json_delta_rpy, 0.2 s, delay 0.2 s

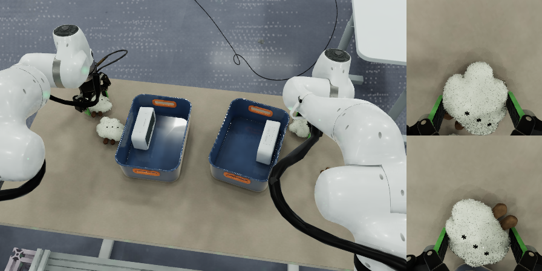R 689 -335 13, -1 0 -100, -91 -40 0, 89. L 691 398 16, 0 1 -100, 90 -43 0, 89. Camera -84 -86 1064, 55 7 -83, 13 -99 0

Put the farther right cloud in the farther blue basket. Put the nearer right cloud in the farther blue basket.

{"right": {"position": {"x": 0.5, "y": -0.3, "z": 0.4}, "grip": 0.43}, "left": {"position": {"x": -0.5, "y": 0.1, "z": 1.1}, "rotation": {"roll": 0.0, "pitch": -0.2, "yaw": 0.0}, "grip": 0.41}}
